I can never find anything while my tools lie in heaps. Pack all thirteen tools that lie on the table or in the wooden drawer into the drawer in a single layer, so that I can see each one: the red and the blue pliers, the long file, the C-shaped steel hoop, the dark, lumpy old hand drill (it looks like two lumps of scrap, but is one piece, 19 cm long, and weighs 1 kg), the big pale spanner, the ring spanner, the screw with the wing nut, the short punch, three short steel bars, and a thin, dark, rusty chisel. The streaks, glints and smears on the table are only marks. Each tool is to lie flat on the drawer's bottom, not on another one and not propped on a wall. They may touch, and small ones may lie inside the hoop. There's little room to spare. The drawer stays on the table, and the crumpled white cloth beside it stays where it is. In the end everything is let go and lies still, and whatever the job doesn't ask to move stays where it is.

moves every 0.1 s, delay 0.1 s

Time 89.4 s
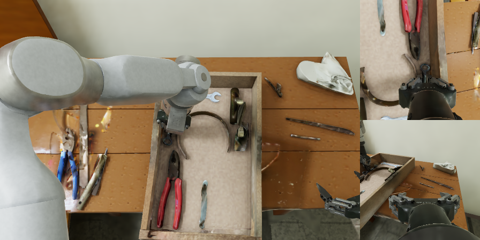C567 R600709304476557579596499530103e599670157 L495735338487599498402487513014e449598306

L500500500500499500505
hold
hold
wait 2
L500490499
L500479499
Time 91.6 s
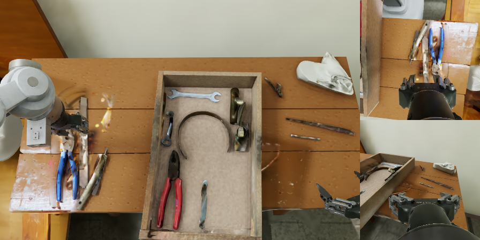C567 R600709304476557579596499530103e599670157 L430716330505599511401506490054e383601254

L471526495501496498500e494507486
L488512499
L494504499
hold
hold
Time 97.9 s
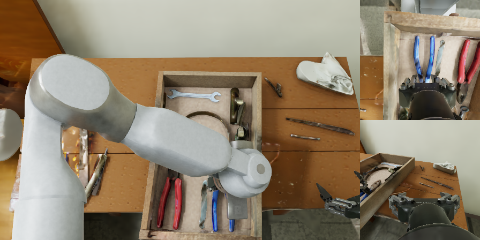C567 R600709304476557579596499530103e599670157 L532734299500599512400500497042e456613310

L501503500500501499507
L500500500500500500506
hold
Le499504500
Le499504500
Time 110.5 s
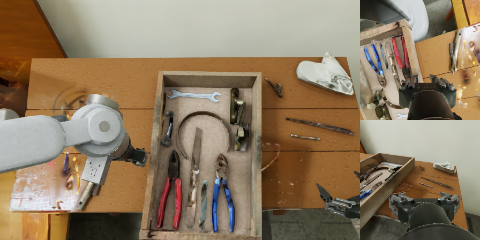C567 R600709304476557579596499530103e599670157 L472712310515599507405512529036e391597267

L441516504497506495500
L442527505498505496500
L456528501498503498500
L471522501498501499500e504493503
L489511500e507489508
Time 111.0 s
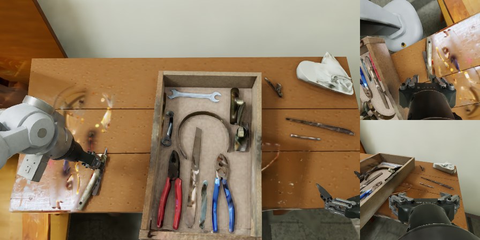C567 R600709304476557579596499530103e599670157 L447722310524597502410521539036e383595250

L494503501
hold
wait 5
L499500497
L497500493500499499500
L493500483501498498500
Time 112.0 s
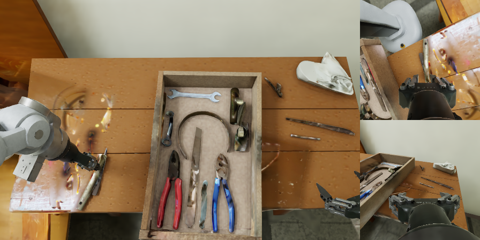C567 R600709304476557579596499530103e599670157 L444723310524597502410521539036e385592251

L490501476501497498500e496490477
L495508479500498498500e505480496
L494514486
L498523492
L501527495e510499525
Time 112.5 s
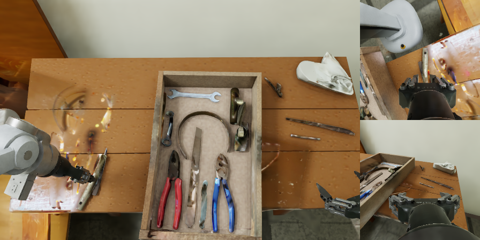C567 R600709304476557579596499530103e599670157 L441727302526597504410522537036e384590246

L500521499e513492527
L498514499
L499509499499499500465
L501505500500499499465
L501501500500500500475e507493508
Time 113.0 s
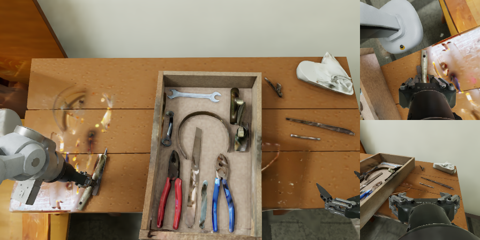C567 R600709304476557579596499530103e599670157 L441735301526597504410523536026e386591254

L500501499500500500482e507492508
L499501498500500500482
L501501498500500500482
L500501498
L500501498
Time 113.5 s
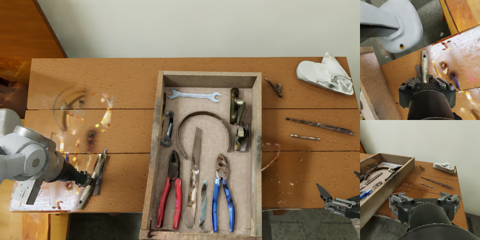C567 R600709304476557579596499530103e599670157 L441735302526596505410523536019e388588255

L500501498
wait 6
L500490498
L500479498
L510457509500503500490
L517442516501507500490e528449499
L533447530502516500490e543451522
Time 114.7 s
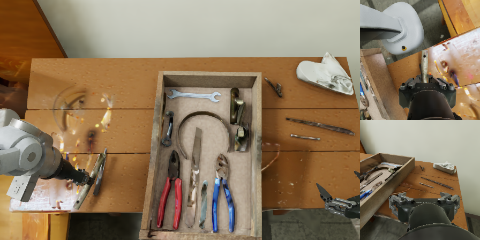C567 R600709304476557579596499530103e599670157 L442727301526597502410523537019e389583253

L543461537502522502490
L553480545502526502490
L557492550502528502490e566490560
L559498551502528502490e576494559
L559497554503528502490
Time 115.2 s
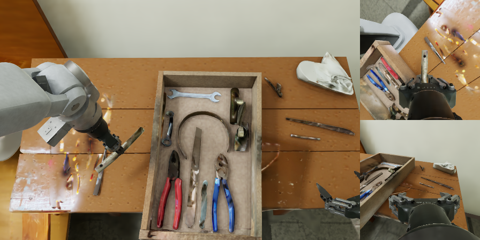C567 R600709304476557579596499530103e599670157 L466712320522597492434521572019e416569276

L558497553503527501490
L560497554504527500490
L561496555504527500490e562522530
L561496554504527500490
L559495553504526499490
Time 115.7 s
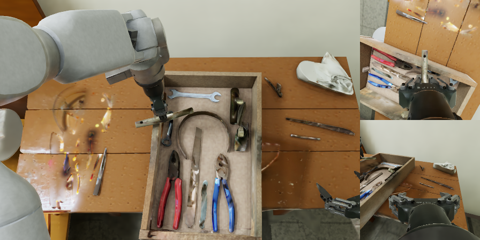C567 R600709304476557579596499530103e599670157 L494712344514598485478518596019e448576297

L555495550504524499490e545540520
L540495539503516500490e526535514
L529495527502509498490
L514495516502504498490
L507496508
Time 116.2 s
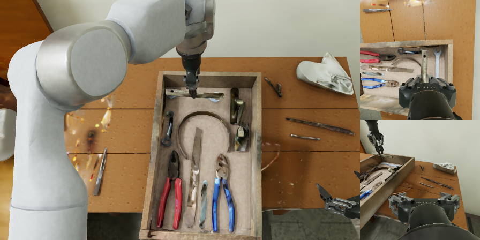C567 R600709304476557579596499530103e599670157 L512712361509598483508516598019e465591305

L503496503
L503496503
L503496503
L503496503
L502497502
L502498501
hold
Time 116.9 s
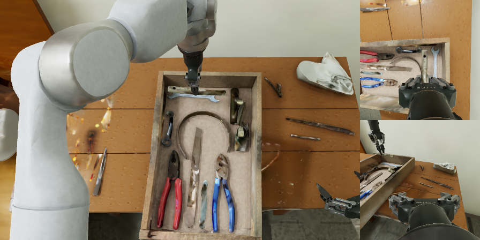C567 R600709304476557579596499530103e599670157 L513711362509598484509515599019e465592306

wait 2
L500500500
L499501500
L499511500
L498521500e488522507
L497536498e487533510
L500542498
L499542498
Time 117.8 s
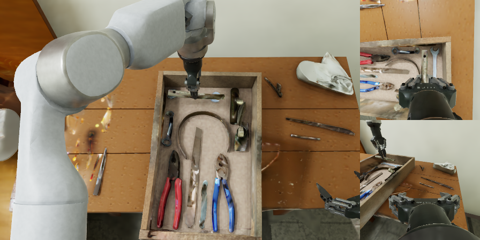C567 R600709304476557579596499530103e599670157 L513720362509598485509514599019e463599308

L499538500
L499527500e497527504
L498519500e494522503
L500507500499499500514
L498503500500499500507
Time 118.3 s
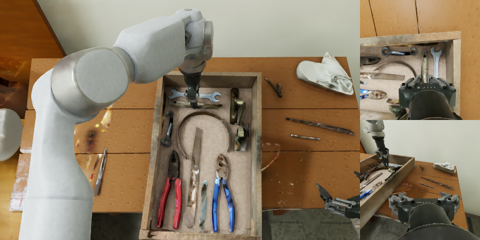C567 R600709304476557579596499530103e599670157 L513734362509598485510514598019e462611310

L499500500500500500505
L498501498
L498501499e496504500
L498502499e496504500
L499502498
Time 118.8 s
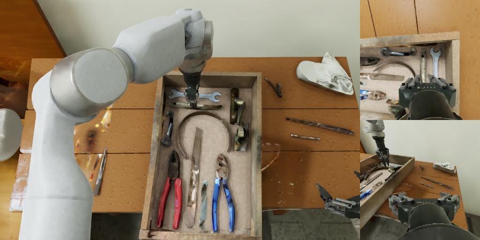C567 R600709304476557579596499530103e599670157 L513734362509598485510514599026e462612310

L499501499
hold
hold
hold
hold
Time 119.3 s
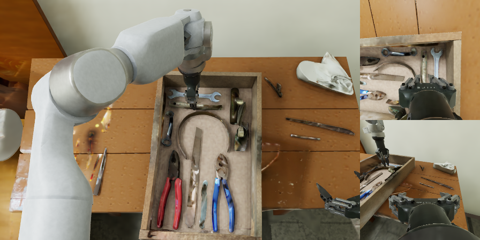C567 R600709304476557579596499530103e599670157 L513735362509598485509515598026e462612310

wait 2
L500489500
L500479500
L493457496501495500500
L485444490501490501500
L467452479502479501505
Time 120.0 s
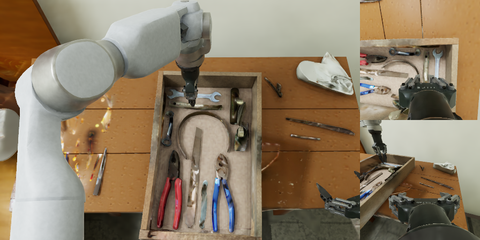C567 R600709304476557579596499530103e599670157 L510723361509598485503514599026e456604308

L456469466503471502505e429461477
L442489453501466503500
L444497450501466503500
L436503450500464505500e471453465
L434503452500463506500e470463465
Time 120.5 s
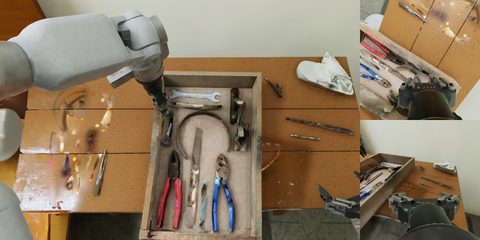C567 R600709304476557579596499530103e599670157 L486712346511599497446509584030e429582294

L435503454500463506500
L437503454499463505500
L441516457499465504500e487482477
L445530461499468504500e493492488
L458531470498477504500
